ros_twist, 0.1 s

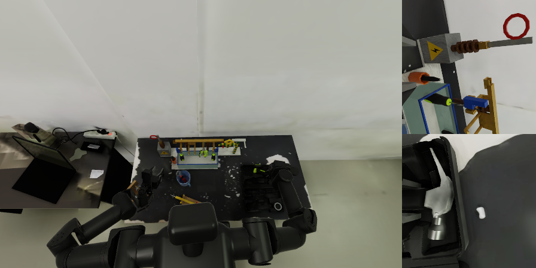R 368 -514 28, 6 4 -100, -98 22 -5, 32. L 393 208 201, 83 -26 -50, -30 -95 0, 45. Camera 44 -28 1300, 46 -3 -89, -6 -100 0

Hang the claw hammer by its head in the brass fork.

right_twist: {linear: {x: 0.000, y: 0.000, z: 0.000}, angular: {x: 0.00, y: 0.00, z: 0.00}}
right_gripper: {position: 0.027}
left_twist: {linear: {x: 0.000, y: 0.000, z: 0.000}, angular: {x: 0.00, y: 0.00, z: 0.00}}
left_gripper: {position: 0.046}
